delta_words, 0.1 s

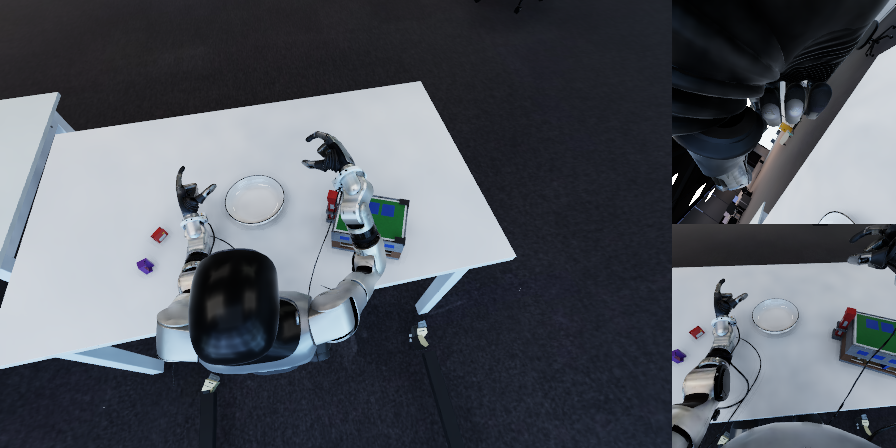R -67 559 518, -92 34 21, -13 25 -96, 48, tips -15 -66 136, -15 -128 133, 0 -81 80, 14 -82 76, 29 -85 72. L -387 713 560, 54 -24 81, -84 -9 54, 88, tips -18 37 135, -21 148 127, 0 80 79, 14 84 74, 31 84 74. Camera 831, 0 87 50, 100 0 0

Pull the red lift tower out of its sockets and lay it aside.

R right 26 down 19 near 4 tipnear 6 cw 2 tipright 4 close 3
